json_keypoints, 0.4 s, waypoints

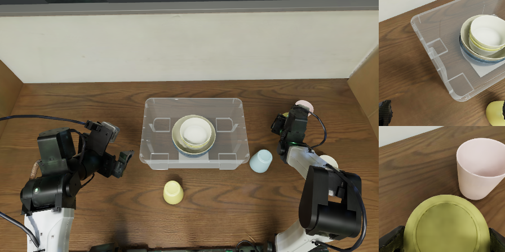R 465 -386 112, 75 -36 -55, -45 -89 -4, 61. L 290 214 287, 67 -38 -64, -49 -87 0, 92. Camera 21 20 883, 49 -2 -87, -3 -100 1
{"right": {"points": [375.2, -342.9, 179.0, 483.5, -350.3, 113.9, 446.8, -422.1, 111.0]}, "left": {"points": [209.6, 259.2, 363.6, 262.1, 164.6, 287.1, 317.4, 262.5, 286.6]}}

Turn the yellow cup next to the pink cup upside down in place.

{"right": {"points": [374.4, -337.8, 148.7, 477.8, -347.6, 77.6, 443.5, -415.1, 77.3]}, "left": {"points": [209.7, 260.4, 363.2, 261.4, 165.2, 286.8, 317.7, 262.8, 286.3]}}
